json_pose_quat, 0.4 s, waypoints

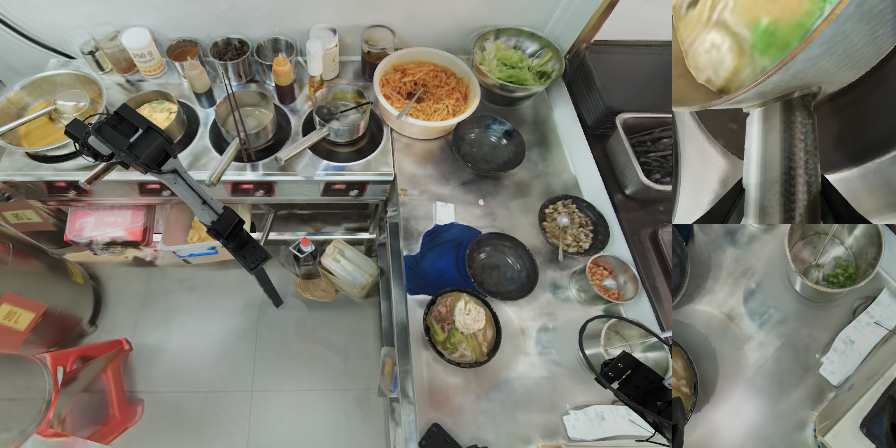R 275 -449 313, 48 -1 -88, 0 -100 1, 98. L -50 877 59, 30 57 -76, 23 -82 -52, 31. Camera -88 -91 965, 31 31 -90, 70 -72 0
{"right": {"position": [0.275, -0.449, 0.313], "rotation": [0.005, 0.969, 0.001, 0.246], "gripper": 0.098}, "left": {"position": [-0.050, 0.877, 0.059], "rotation": [0.292, -0.937, -0.068, -0.180], "gripper": 0.031}}

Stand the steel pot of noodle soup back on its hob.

{"left": {"position": [-0.049, 0.877, 0.059], "rotation": [0.291, -0.936, -0.067, -0.185], "gripper": 0.058}}
